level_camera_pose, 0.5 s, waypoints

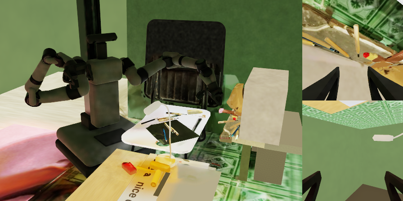R -315 399 1363, 56 38 -73, 81 -5 59, 89. L 392 622 1670, 40 92 2, -13 4 99, 40. Base. Camera 781, 0 34 94, 100 0 0
R421600591556538427581495559089 L598656667540592502487504599040 B500500500

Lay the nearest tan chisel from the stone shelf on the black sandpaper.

L605663667534594507478500598039
